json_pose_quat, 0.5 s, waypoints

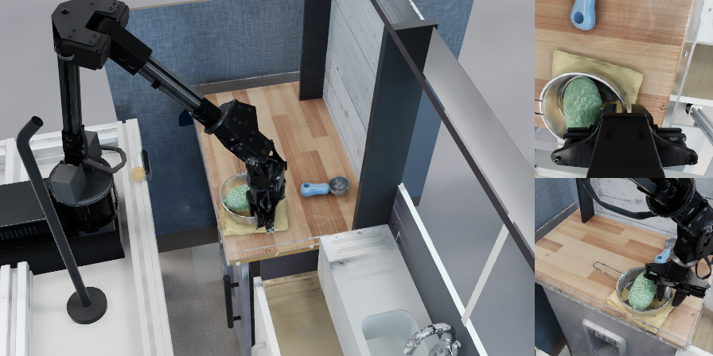R 257 -96 32, 0 9 -100, 10 -99 -9, 20. Camera 121 -704 814, 16 65 -75, 97 -24 0
{"arm": {"position": [0.257, -0.096, 0.032], "rotation": [0.046, -0.998, -0.049, -0.002], "gripper": 0.020}}

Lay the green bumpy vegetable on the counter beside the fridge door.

{"arm": {"position": [0.251, -0.061, 0.077], "rotation": [-0.004, -0.999, -0.040, -0.003], "gripper": 0.047}}
